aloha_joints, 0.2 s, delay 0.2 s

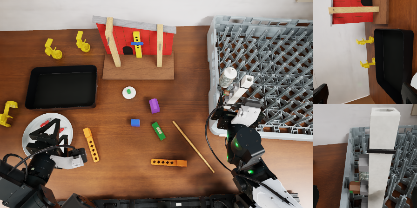R joints 19 53 11 31 29 7, 311 -233 176, 96 -19 -18, -20 -98 -2, 94. L joints 47 29 27 -32 50 117, 225 294 210, 92 -15 -36, -36 6 -93, 75. Camera 70 27 792, 36 -1 -93, -4 -100 0
[0.828, 0.509, 0.471, -0.550, 0.870, 2.040, 0.79, 0.323, 0.926, 0.185, 0.538, 0.515, 0.121, 0.99]

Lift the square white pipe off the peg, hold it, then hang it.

[0.828, 0.509, 0.471, -0.550, 0.870, 2.040, 0.80, 0.301, 1.034, 0.137, 0.697, 0.560, 0.108, 1.00]
